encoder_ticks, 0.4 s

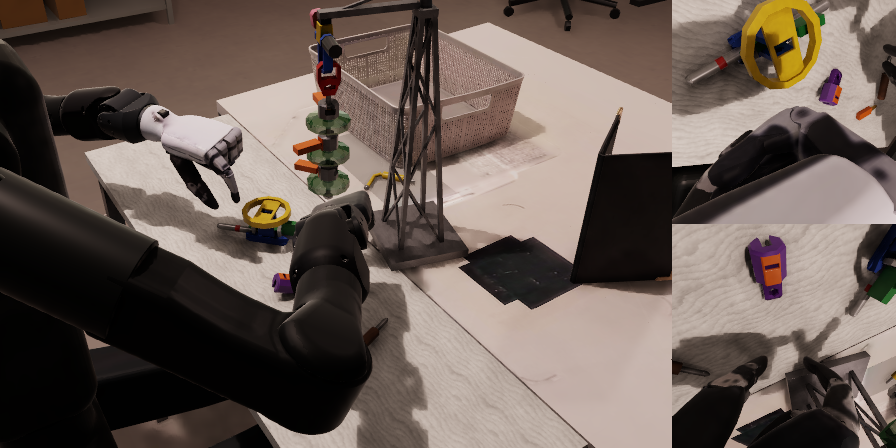R joints -52 -46 64 -6 -44 -5 12, 432 -66 55, 28 16 -95, 32 92 25, 34, tips 6 92 171, 8 147 179, -12 101 122, -23 102 121, -37 101 123. L joints -22 48 -36 -30 42 -14 -9, 323 85 96, -1 -57 -82, 40 -75 52, 44, tips 29 101 164, 31 167 168, 30 111 106, 50 114 101, 65 118 97. Camera 47 -779 683, 39 72 -58, 88 -48 -1
1462,1525,2772,1976,1546,1995,2180,34,6,92,171,8,147,179,-12,101,122,-23,102,121,-37,101,123,1800,2594,1644,1709,2526,1885,1942,44,29,101,164,31,167,168,30,111,106,50,114,101,65,118,97

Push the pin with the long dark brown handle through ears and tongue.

1529,1482,2755,2005,1380,2053,2003,32,6,92,171,8,147,179,-12,101,122,-23,102,121,-37,101,123,1630,2526,1517,1761,2590,1821,1897,43,29,101,164,31,167,168,30,111,106,50,114,101,65,118,97
